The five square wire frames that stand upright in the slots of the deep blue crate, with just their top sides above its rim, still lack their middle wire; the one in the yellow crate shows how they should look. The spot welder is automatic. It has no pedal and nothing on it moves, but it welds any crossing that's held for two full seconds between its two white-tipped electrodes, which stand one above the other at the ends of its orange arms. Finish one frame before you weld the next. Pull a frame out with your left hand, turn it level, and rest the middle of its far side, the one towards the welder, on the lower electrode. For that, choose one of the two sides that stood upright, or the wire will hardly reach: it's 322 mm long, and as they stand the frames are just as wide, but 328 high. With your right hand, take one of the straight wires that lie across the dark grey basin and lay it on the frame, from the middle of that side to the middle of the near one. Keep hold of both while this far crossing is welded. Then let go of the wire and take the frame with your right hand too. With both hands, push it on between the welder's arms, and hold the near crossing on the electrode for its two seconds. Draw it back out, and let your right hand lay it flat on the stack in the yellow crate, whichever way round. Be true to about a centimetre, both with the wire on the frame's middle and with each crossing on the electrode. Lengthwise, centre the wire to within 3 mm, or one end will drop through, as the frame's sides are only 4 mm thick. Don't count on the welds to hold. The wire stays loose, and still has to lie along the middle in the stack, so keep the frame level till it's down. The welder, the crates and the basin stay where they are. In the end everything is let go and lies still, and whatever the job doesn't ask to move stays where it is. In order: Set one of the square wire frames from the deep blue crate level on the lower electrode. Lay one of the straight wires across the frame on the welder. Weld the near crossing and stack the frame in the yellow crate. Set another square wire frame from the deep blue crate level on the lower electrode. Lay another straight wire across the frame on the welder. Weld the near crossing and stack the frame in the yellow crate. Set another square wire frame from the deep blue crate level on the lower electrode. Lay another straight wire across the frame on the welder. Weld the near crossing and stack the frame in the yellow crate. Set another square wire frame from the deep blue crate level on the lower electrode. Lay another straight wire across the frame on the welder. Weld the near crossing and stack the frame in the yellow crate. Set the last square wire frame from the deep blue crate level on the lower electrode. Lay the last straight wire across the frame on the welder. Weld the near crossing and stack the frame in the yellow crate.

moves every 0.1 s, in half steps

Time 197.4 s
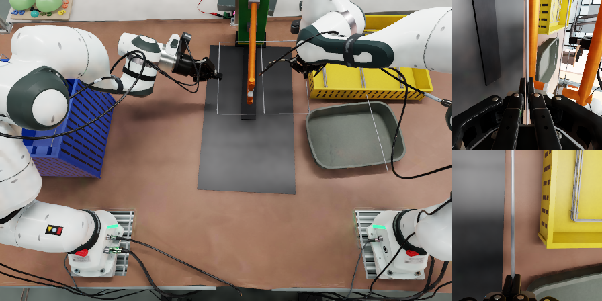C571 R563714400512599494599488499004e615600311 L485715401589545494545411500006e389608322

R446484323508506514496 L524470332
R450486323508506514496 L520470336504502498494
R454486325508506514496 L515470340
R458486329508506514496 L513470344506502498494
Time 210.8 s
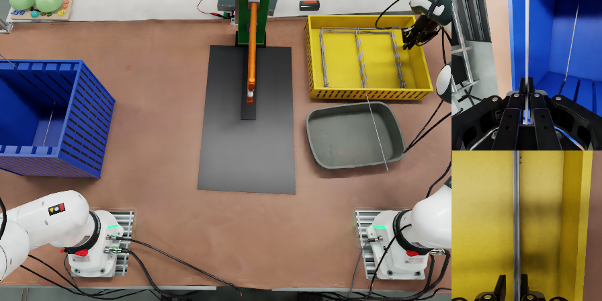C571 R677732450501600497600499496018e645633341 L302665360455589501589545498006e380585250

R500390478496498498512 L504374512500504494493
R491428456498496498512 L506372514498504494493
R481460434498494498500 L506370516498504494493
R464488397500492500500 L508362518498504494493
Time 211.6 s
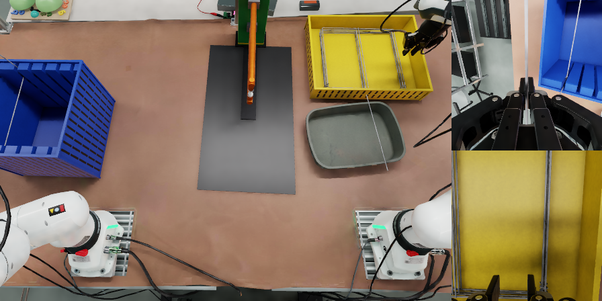C571 R665721429496600500600504498030e640606323 L302621357454589501589546499006e380585248

R388488304510484502500 L507352538498506492493
R382486307510484498500 L509364544496504490493
R382486315512486494500 L513376548496504488493
R388488332512488490500 L535408549496506484493
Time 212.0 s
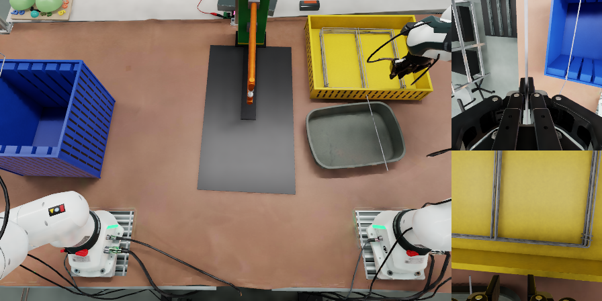C571 R647722403494600504600506504030e637592301 L304598354455589502589545500006e379584252

R391492346512490490500 L555436545498508478493
R415512370510492490500 L593478534501510470493
R436532391510494492500 L620506523503510464493
R468554421508496492500 L652530507505510458493
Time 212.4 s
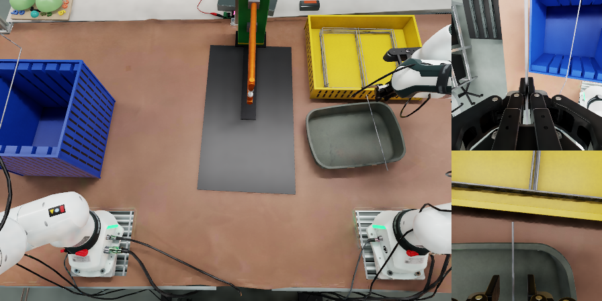C571 R633725382496600508600503507030e637586286 L318593354468595504595533498006e378584254

R489568444506496494500 L674540494507508454493
R501556470504498494500 L688546482509508452493
R504544490504498494500 L695550470511508452493
R504524508502498494500 L697556464511506452493
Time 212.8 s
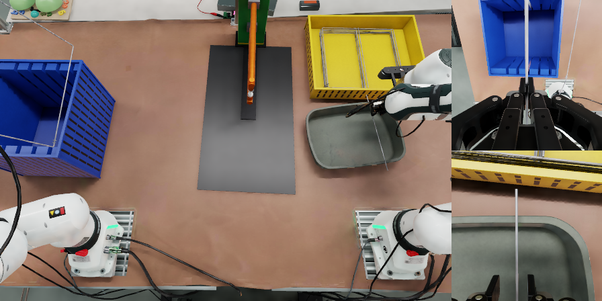C571 R632734373497600509600502506030e636586285 L344597350491599508599509495006e380586247

R502512518502496496500 L697562462511506452493
R502504522502496496500 L697570464509504450493
R499500524502496496500 L695578466507504450493
R499500524502496496500 L689592472507504452493
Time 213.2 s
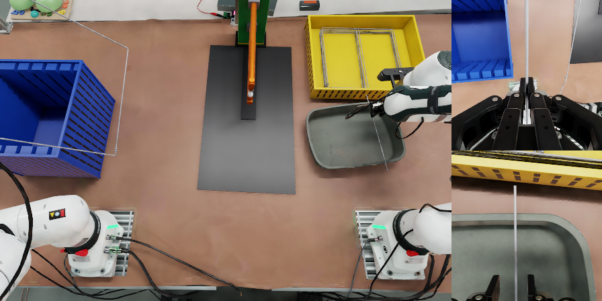C571 R632735373497600509600502506030e636586286 L373604342515598511599485491006e383591233

R500500522502496496500 L682602480507502452493
R502500522 L674618484505500454493
R502502518 L668628486503500454493
R502502514 L658640489501498456493
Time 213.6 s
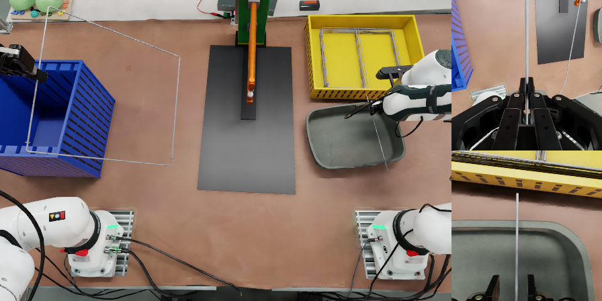C571 R632734375498600510600501508030e636586287 L396617338534593511594467488006e385597221

R504502508 L652646493499498458493
R504502502 L640654495497496460493
R504500498 L632656499495496460493
R504498496 L626658499493496462493
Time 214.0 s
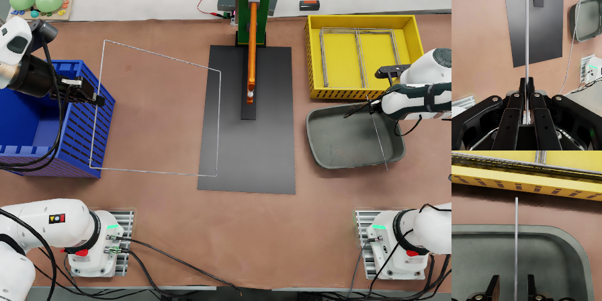C571 R632735376499600510600500508030e635587289 L419643335553584506584448489006e384604212

R502496496 L622658501493496462493
R502496496 L622656501495498464493
R500496496 L620654501495500464493
R500496496 L618652501493500464493
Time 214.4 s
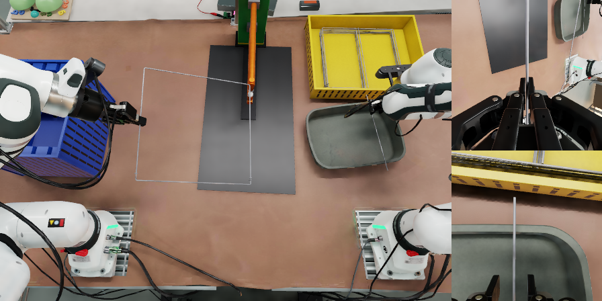C571 R632735376499600510600500508030e635587289 L437667333567574504574433491006e381604212

R498496496 L620654505491500464493
R498496496 L622658509489502466493
R498496496 L624664511485502466493
R500496496 L620660511483504470493
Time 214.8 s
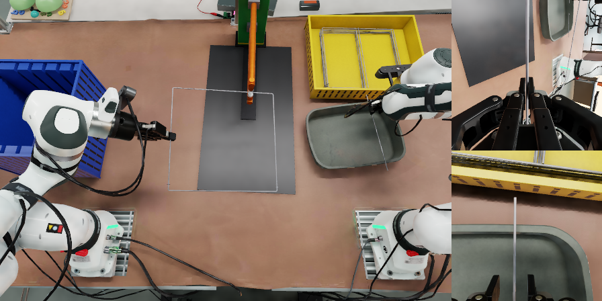C571 R632735376499600510600500508030e635587289 L454688331580561501560421491006e378595225

R500496496 L618658515483502472493
R500496496 L604638518485502476493
R500498496 L595618524484500478493
R500498496 L577586528488498484493
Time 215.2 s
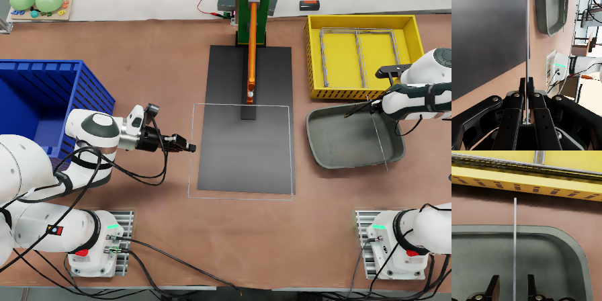C571 R632735376499600510600500508030e635587288 L465707329586551495550414494006e382585254

R500498496 L563562527490496488493
R500500496 L543538527494496492493
R500500496 L532520523496496496493
L522510520498494498493
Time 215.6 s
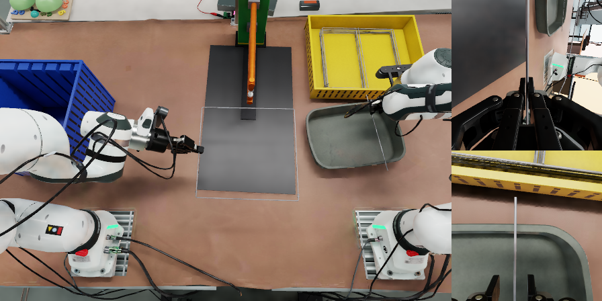C571 R632735376499600510600500508030e636587288 L470712330588548493547412496006e385584270

L518506520500494498493
L516506516500494498493
L516508516500494498493
L514508512
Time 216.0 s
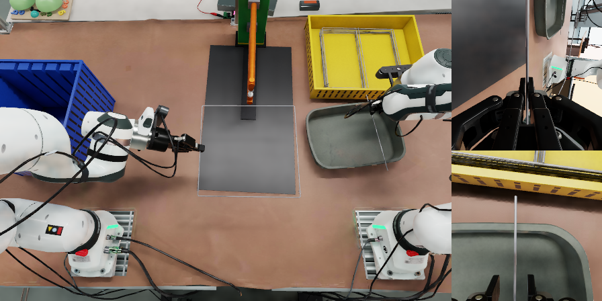C571 R632735376499600510600500508030e636587288 L471712331588547495547412497006e385584270

L510510510
L506508506
L504506504
L500504502
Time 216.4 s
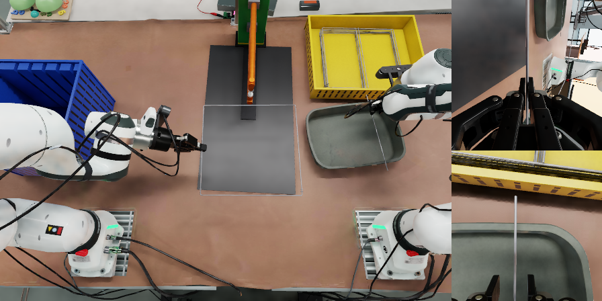C571 R632735376499600510600500508030e636587288 L472713332588547495547412497006e386584273

hold
L496498502
L496496502
L496496502
L496496502
L496496500
L498496500
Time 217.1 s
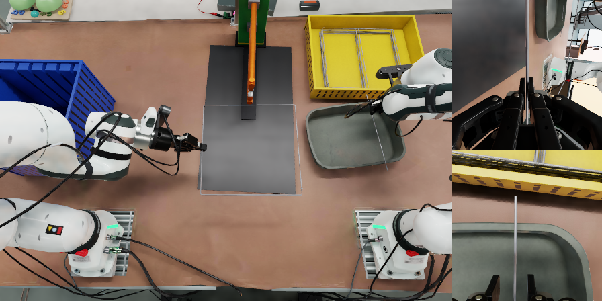C571 R632735376499600510600500508030e636587288 L472713332588547495547412498006e386584274

L498496498
L498496498
L498496498
L498496498
L498496498
L498496498
L498496498
R500508502 L498496504
R500516502 L498496510
R500532502 L500498522498504500493
R500548502 L499500536
R500554502 L499504546496508500494
R500556504 L501510550492508500493
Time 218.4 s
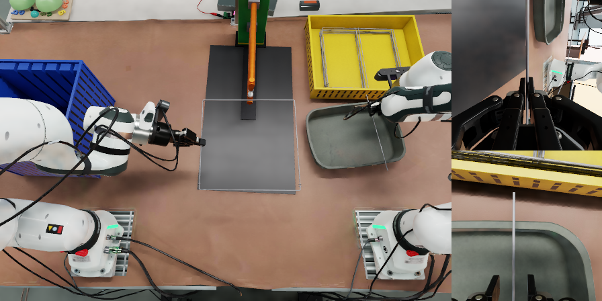C571 R632737375499600509600500508030e635587290 L472712336588547496547412495006e385584274

R498546506 L505516552490508500493
R496532508 L509524552488508500493
R494522510 L511530546486508500494
R494516510 L511534542486508500494
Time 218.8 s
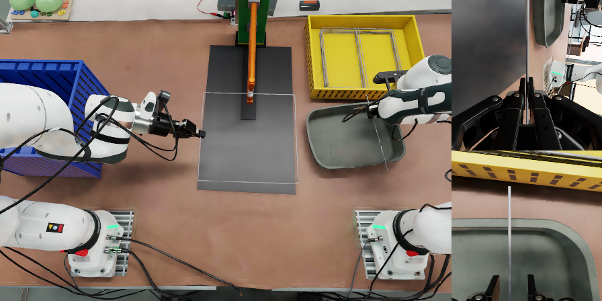C571 R633741375500600509600499507030e634588294 L471711344588547493547412494006e385585281

R492514512 L509536532488506500494
R494514512 L509534524488506500493
R494514510 L508528516490504500493
R498512506 L506524508490504500493
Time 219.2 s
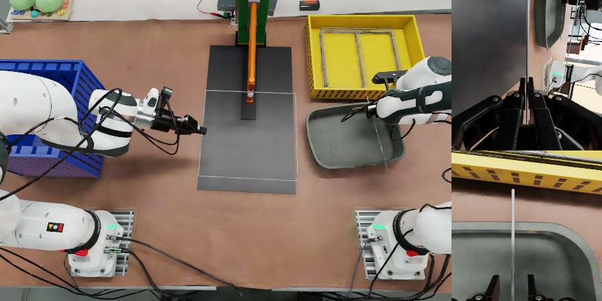C571 R632742375499600510600500508030e634589295 L472713348588547492547412495006e385587287

R500508506 L504522504492504500493
R500502506 L502520500492504500493
R500498506 L502520500492504500493
R500496502 L502520500492504500493
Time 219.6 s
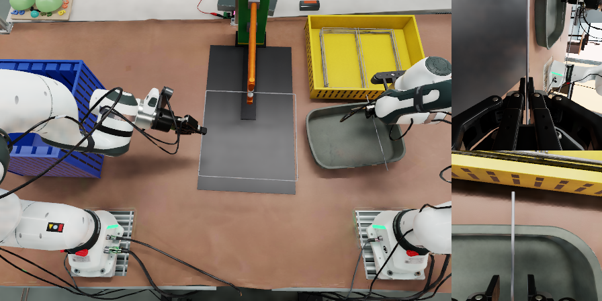C571 R632743376499600510600500508030e634589296 L472714348588547491547412496006e385587289

L502518502492504500493
L504512502494502500493
L504506502
hold
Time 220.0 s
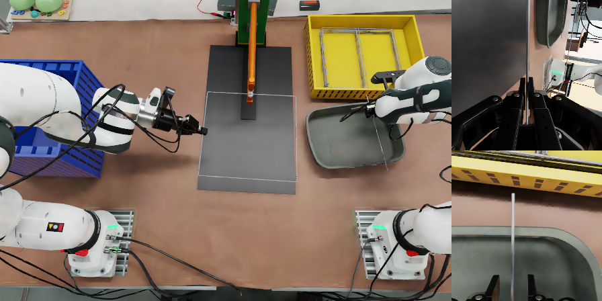C571 R632743376499600510600500508030e634589296 L472716348588546488546411498006e385589292

R500498496
R500498496 L498498496
R500498496 L498498496
R500498496 L498498496
R500498496 L498498496
R500498496 L498498496
L498498496
L498498496
L498498496
L498498496
L498498496
L498498496
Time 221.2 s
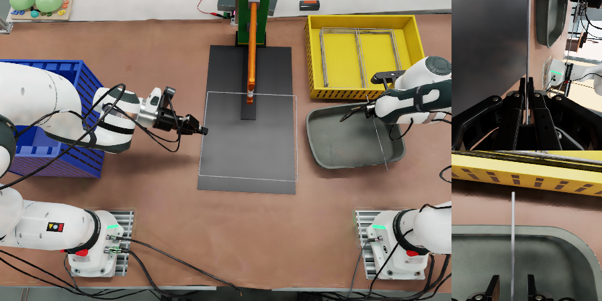C571 R632743376499600509600500508030e634589296 L473716348588546488546411498006e385589293

L498500496
L498500496
L498500496
L498500496
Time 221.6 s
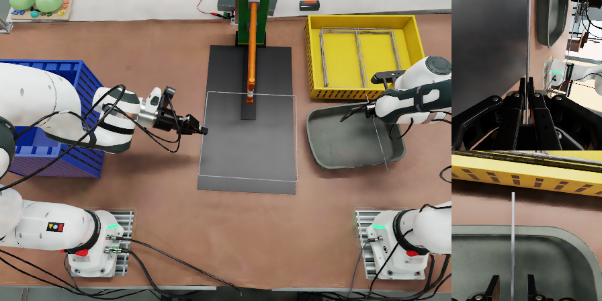C571 R632743376499600510600500508030e634589296 L472716348588547488547412498006e385588292

hold
hold
hold
hold
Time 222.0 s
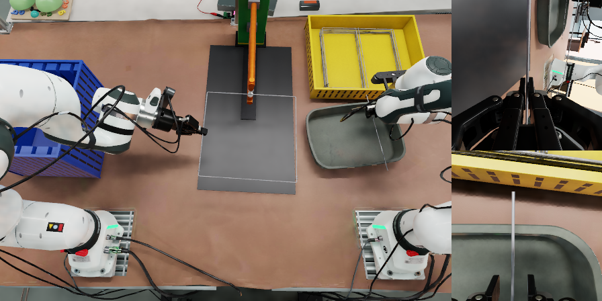C571 R632743376499600510600500508030e634589296 L472716348588547488547412498006e385588292

hold
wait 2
R500500502500500500470
R500500502500500500470
R500500502500500500471
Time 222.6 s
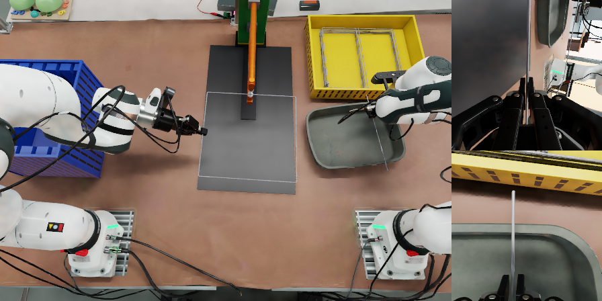C571 R632743376499600509600500508008e634589296 L472716348588547488547412498006e385588292

R500500502500500500489
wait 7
R500492502
R500482502
R500456502
